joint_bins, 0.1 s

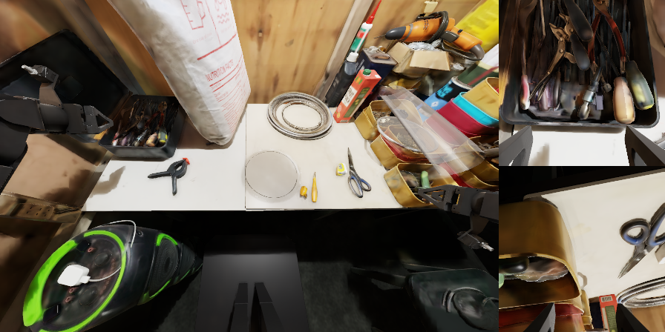R joints -64 106 108 -110 84 6 -12, 346 -524 121, 55 2 -83, 14 98 12, 43. L joints 6 -60 3 106 59 13 -65, 544 458 219, 67 0 -74, 1 -100 0, 67. Torso joints 48. Base. Camera 220 26 512, 51 -3 -86, -2 -100 2

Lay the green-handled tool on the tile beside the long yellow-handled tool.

128 129 128 148 128 104 134 112 128 128 128 128 128 128 128 172 128 128 128 128
